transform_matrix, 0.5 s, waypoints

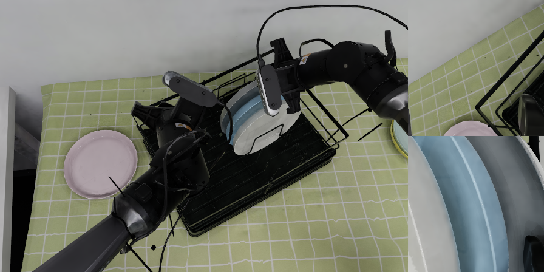R 460 -90 197, 46 42 -78, 79 22 58, 9. L 388 109 222, 76 13 -63, -26 -84 -49, 15. Camera 89 66 732, 42 -4 -91, -8 -100 0
right matrix: -0.416 0.786 0.457 0.460 0.879 0.218 0.424 -0.090 0.233 0.578 -0.782 0.197; gripper: 0.009
left matrix: 0.591 -0.255 0.765 0.388 -0.534 -0.835 0.134 0.109 0.605 -0.487 -0.630 0.222; gripper: 0.015

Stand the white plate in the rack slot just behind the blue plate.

right matrix: -0.405 0.786 0.467 0.461 0.881 0.198 0.430 -0.089 0.245 0.585 -0.773 0.283; gripper: 0.000
left gripper: 0.014
